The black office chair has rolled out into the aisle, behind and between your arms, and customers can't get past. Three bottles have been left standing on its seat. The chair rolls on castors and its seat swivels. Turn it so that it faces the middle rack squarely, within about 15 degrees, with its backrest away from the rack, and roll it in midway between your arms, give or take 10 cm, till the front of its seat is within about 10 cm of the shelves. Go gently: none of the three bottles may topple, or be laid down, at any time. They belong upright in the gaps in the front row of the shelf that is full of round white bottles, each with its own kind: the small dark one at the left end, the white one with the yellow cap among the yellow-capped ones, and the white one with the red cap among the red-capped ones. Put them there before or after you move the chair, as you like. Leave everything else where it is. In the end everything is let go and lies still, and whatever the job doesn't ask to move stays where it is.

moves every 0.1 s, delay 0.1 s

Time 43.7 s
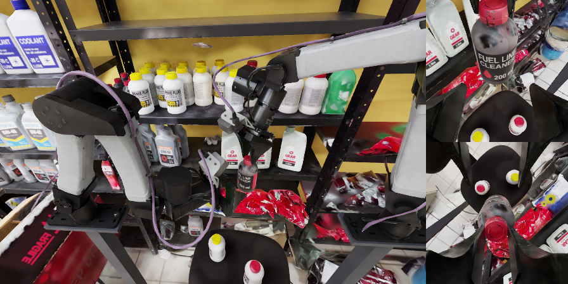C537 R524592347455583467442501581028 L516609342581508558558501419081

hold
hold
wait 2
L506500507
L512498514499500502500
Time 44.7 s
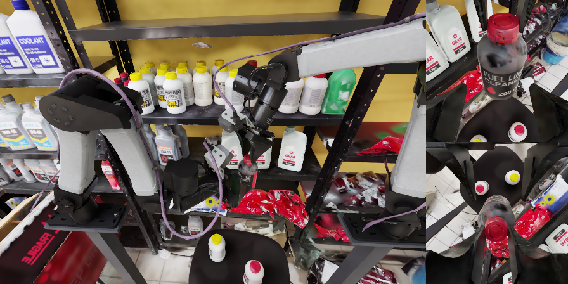C537 R524591347455583467442500581028 L521606347580506559559498420081

L509508506501501504500
L507510504501502505500
L507508503501502504500
L506508503501502504500
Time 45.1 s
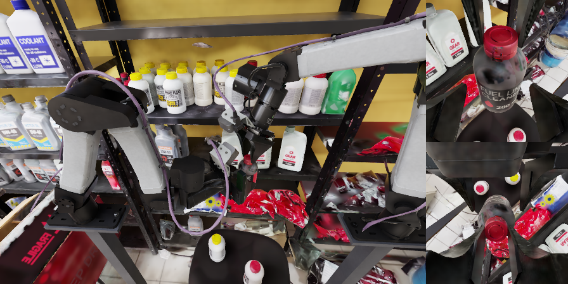C537 R524591347455583467442500581028 L524606349581505559559498419081

L506509504501501504500
L506508504501501504500
L504508502501501504500
L502508500501501504500
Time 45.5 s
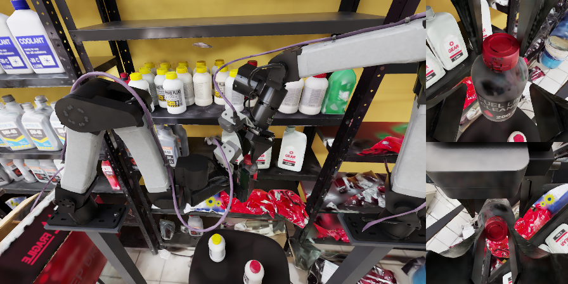C537 R524591347455583467442500581028 L526606351581505559559498419081

L500509499501501505500
L499508499501501504500
L499507499501501504500
L499507499501501504500
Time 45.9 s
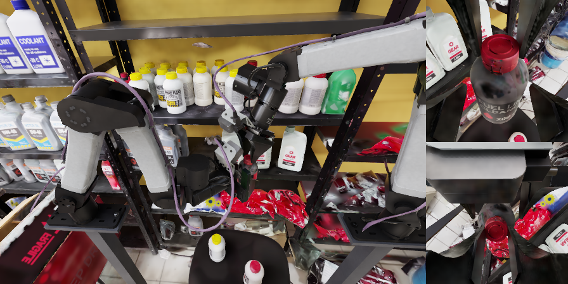C537 R524592347455583467442500581028 L526607351581505559559499419081

L499507499500501504500
L499506499500500503500
L499504500
hold
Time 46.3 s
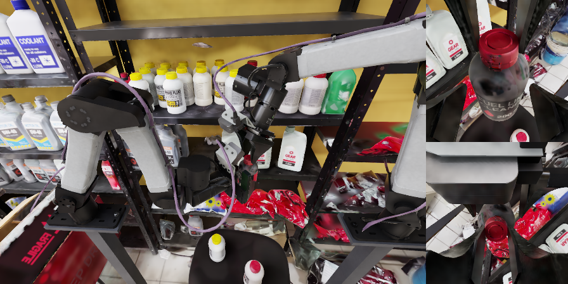C537 R524592347455583467442500581028 L526609351581507558558501419081

hold
hold
hold
hold
L500499500500500500460
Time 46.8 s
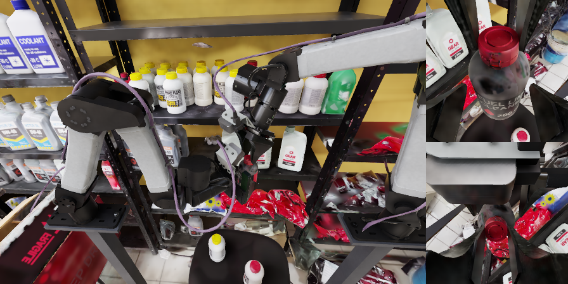C537 R524592347455583467442500581028 L526609351581508558558502419081

L500499500500500499460
L500499500500500499460
L500499500500500499460
L500499500500499499460
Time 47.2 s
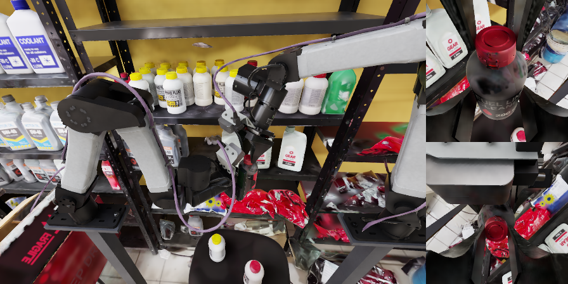C537 R524592348455583468441500581028 L526609351581508558558502418052

L500499500500499499460
R500500499499500499528
R500500499499500499528
R500500500499500500525 L500498501
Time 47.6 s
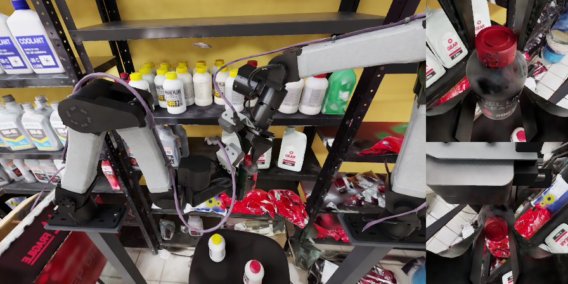C537 R524592348455583468441500581053 L526611351581509558558503418052

L501492501
L501488501500500496490
L502488501500500496490
L502488501500500496490
R512497506499501499500 L489484501500499496490
R525493513 L476479503500498496490
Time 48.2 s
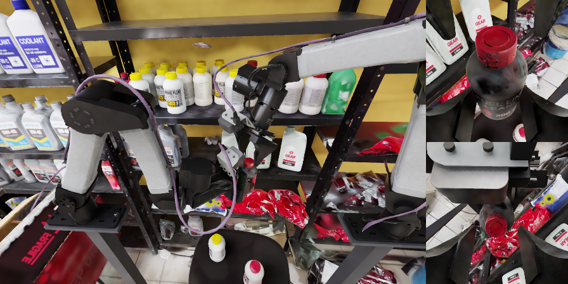C537 R524592348455583467442500581055 L525612351581511558558504418052

R535490519500502500500 L463475504500497497490
R529490513 L472475504500497495490
R529498503500503501500 L474473509500498495490
R532509496498506500500 L472474513500498496490
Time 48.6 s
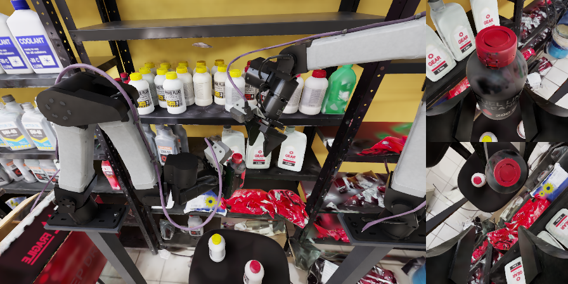C537 R533589355453584472447498585055 L516607352580510559559503420052

R531515494497507499500 L470476514500499497490
R528517499499511501500 L470474516
R525520500501513502500 L469478515
R517516500501511503500 L475489509500503503490
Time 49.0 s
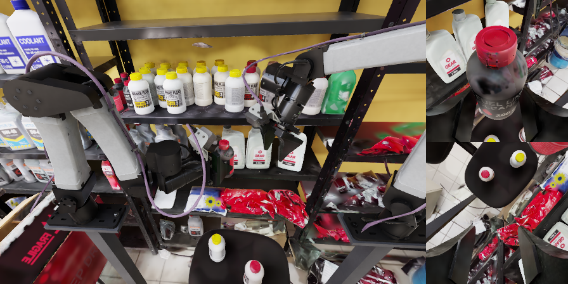C537 R545594352453584473454503589055 L506597358577505564564500423052

R514521503502513503515 L476490508500504504490
R512529505503515503515 L476493507500505505490
R510526504502513502509 L479499504500505506490
R506529507503513502500 L479496506500504505490
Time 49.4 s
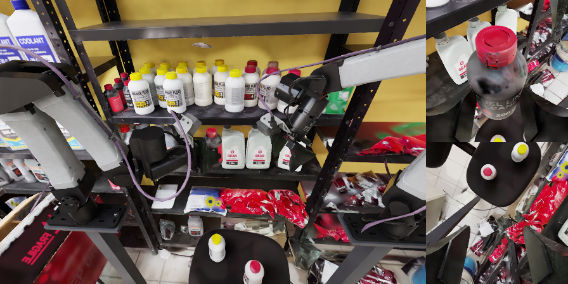C537 R552602349451584476465506593069 L498590363576503565565499424052

R500532512505513503500 L478496505499505506490
R501528510505511502500 L481501504499505506490
R499531511505511501500 L479498506499505505490
R496532514506511502500 L479500505499506506490
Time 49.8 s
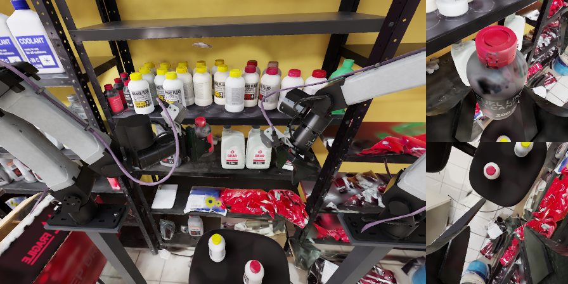C537 R553610349448583481473506596069 L493584367576502565565498424052

R496541512505512501500 L473498508499505507490
R495545511504511500500 L471492509499505506490
R492546513504511500500 L471493509499506506490
R490545513505510501500 L471497509498506507490
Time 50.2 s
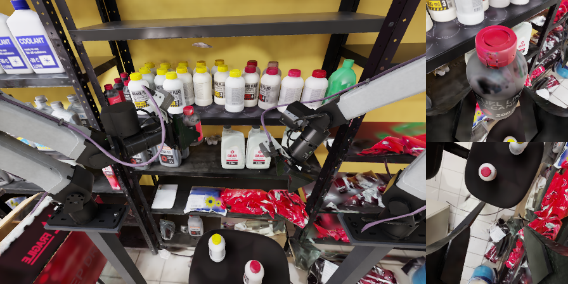C537 R553622349447584486483506598069 L482577373574500567567498426052

R490531512506508501500 L482505502498507508490
R489529511506507502500 L484504501497507507490
R488530512506507502500 L482499504497507506490
R492529509505506501500 L484493504498506504490
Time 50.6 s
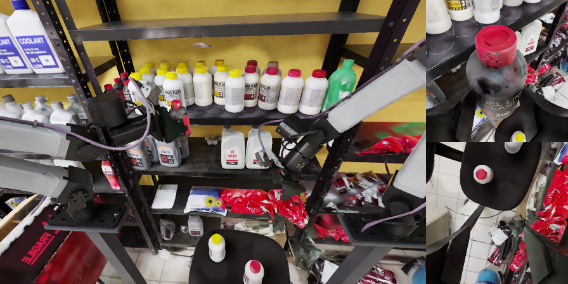C537 R550631351445583490488504599069 L473578378573506568568500427052

R493534507504506500500 L481483507500504501490
R490534508505507501500 L481479507500505501490
R491529508504506500500 L486482504500505500490
R490532507504506500500 L483481507501503500490
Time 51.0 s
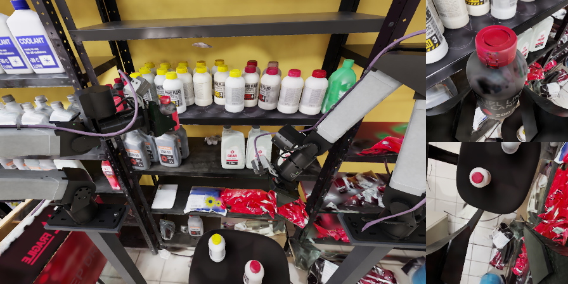C537 R548641351446584491492505600069 L463574384569507572572500431052

R486534509505507501500 L483482506501503500490
R488530508505506501500 L486484504501504500490
R486532508505506501500 L482480507502501499490
R481531512506507502500 L480479508502501499490
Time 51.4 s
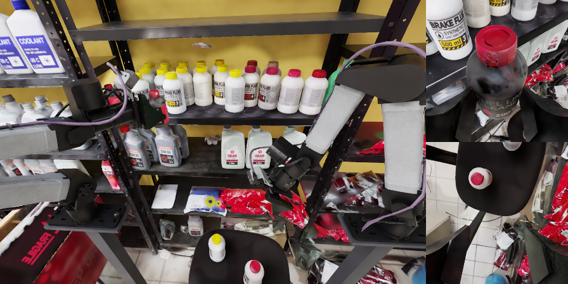C537 R546650350447584493496506600069 L456572388566508575575499434052

R482528512506506502500 L484481506502501499490
R479528514506506502500 L479481510503498499490
R475526517507506504500 L479483510503497499490
R474528516507506503500 L476484512502496500490
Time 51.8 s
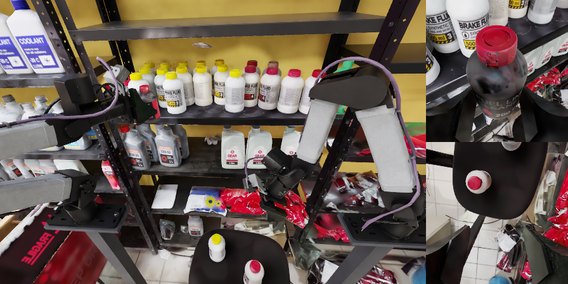C537 R542660351447585495499505600069 L446570393559508580581499441052

R474533513506505502500 L472485515503492500490
R472535512505505502500 L472488516502491500490
R472533513505505502500 L474491515502491500490
R472533511505505502500 L474492516503489500490
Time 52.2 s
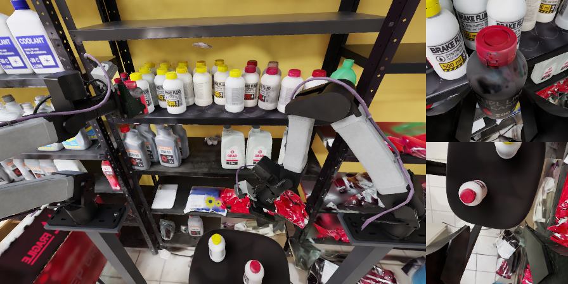C537 R534671352447585496501505600069 L434569398546508588589499454052

R471533511505505502500 L475492518503488500490
R469535510505505502500 L473490519505487500490
R469536509504505501500 L467489523506483500490
R470536508504504501500 L463488525507481500490
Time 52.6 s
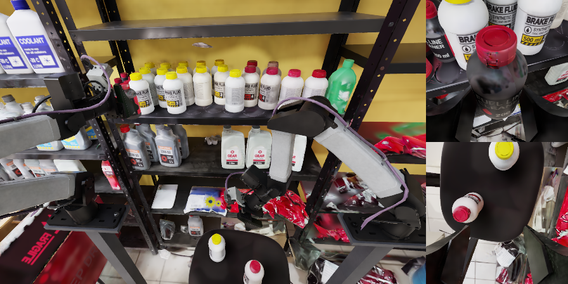C537 R524681354445584498502503600069 L426572403534512593594498466052

R474531508503504500500 L466488523507483500490
R476533506503504499500 L465488523507482500490
R477535505502504498500 L464488523507481500490
R485534502502504497500 L470485520508484500490
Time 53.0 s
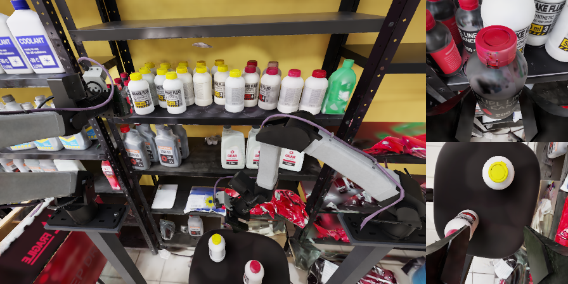C537 R512688357442581501503501600069 L415575409516513598599499484052

R490535499501503496500 L480483514508490500490
R494534498500503495500 L489479508508495499490
R492533500500503495500 L495478506508498499490
R497527499501503495500 L498480505508499499490
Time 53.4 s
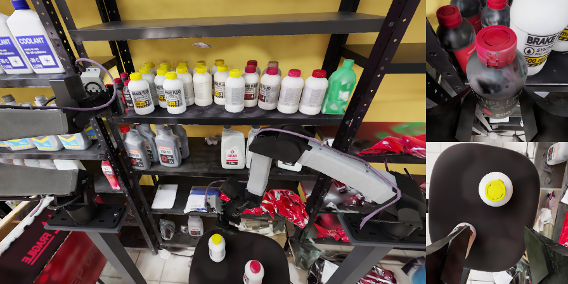C537 R505695358442581501503501600069 L410576411507513599600500493052

R501525497501503495500 L499480505508499499490
R504524497501503495500 L499481505507499499490
R503525498501503496500 L499483504506500499490
R504524498501503496500 L500488503504500499490
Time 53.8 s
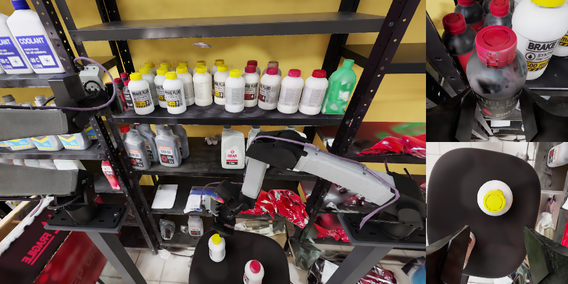C537 R501698358442582501503501600069 L410573412506509599600501493052

R504522497501503496500 L500491503503500499490
R505521497501503496500 L501494502
R504521497501503496500 L501498501
R504521498501503496500
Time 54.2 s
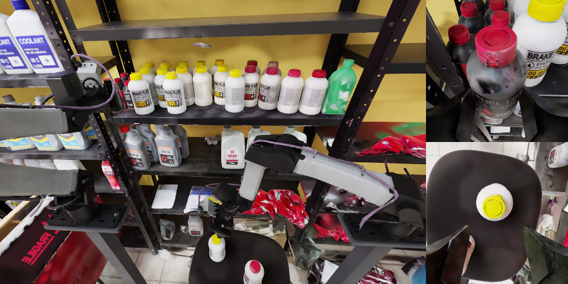C537 R499700358442582501503502600069 L410570413506506600600500494052

R507520497501503496500 L501503500
R510518497501502496500 L501503500
R511517497501502496500 L501502500
R510516497502502497500 L501501499
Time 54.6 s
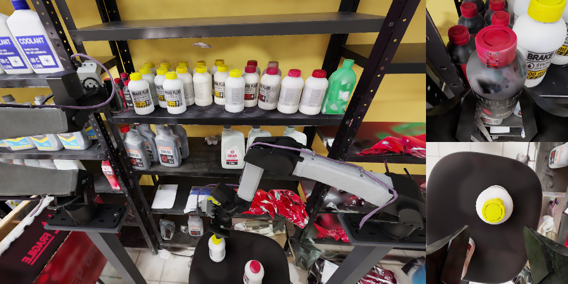C537 R498701358443582500503502600069 L410570413506506600600500494052

R510516497502502497500
R510515497502502497500
R508513498502502498500
R503507500
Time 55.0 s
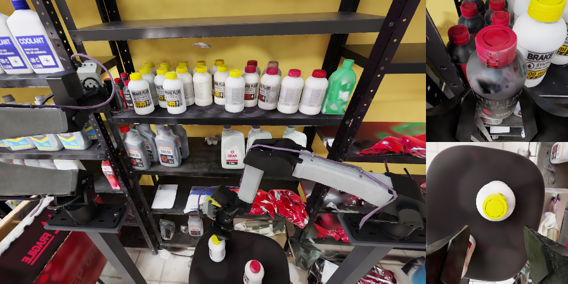C537 R502705357446584501504502600069 L410570413506506600600500494052

R497500503
R494496504
R495496503
R496497502
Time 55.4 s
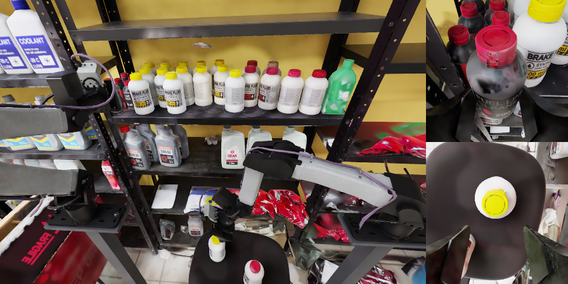C537 R502706357446584503506500600069 L410570413506506600600500494052

R498498501
hold
hold
hold
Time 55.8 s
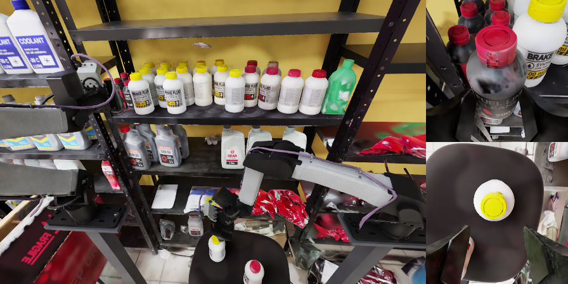C537 R501705358445583503506500600069 L410570413506506600600500494052

hold
R495506498 L500503511499500500490
R489514498 L501505523498500500490
R485520497 L501506532497500500490
R491525494498500497500 L501502534
R502522492497500495500 L501496524
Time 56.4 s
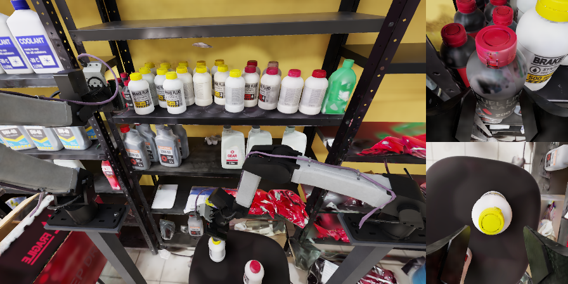C537 R494708358441581504505498600069 L410575419506514599600499494052

R508522493497501494500 L502491521506500501490
R509520495498501494500 L502492520506500501490
R508519496498501495500 L502496519505500501490
R509518495498500495500 L501501515504500501490
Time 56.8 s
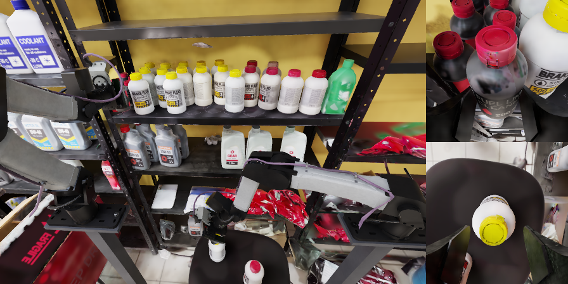C537 R493712358442581504505499600069 L410575425506514599600499494052

R510517495498500495500 L501501511505500501490
R509516495498500495500 L501501509505500500490
R509514495498500495500 L501501508505500500490
R509513495498500495500 L501505505504500500490
